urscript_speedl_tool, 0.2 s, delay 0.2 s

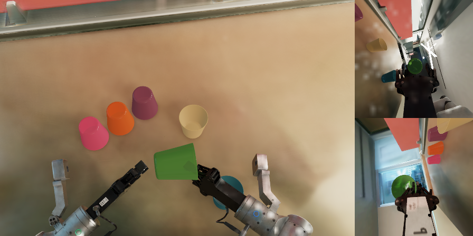R 27 773 255, -80 0 60, -11 98 -15, 5. L -78 738 242, 72 -14 68, 5 -97 -26, 69. Camera 974, 0 90 44, 100 0 0

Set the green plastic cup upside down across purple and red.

speedl(in_tool([0.000, 0.001, 0.001, 0.00, 0.00, 0.00]), a=5) # right
rq_move(255) # right
speedl(in_tool([-0.031, 0.003, 0.040, 0.01, -0.01, -0.05]), a=5) # left
rq_move(101) # left
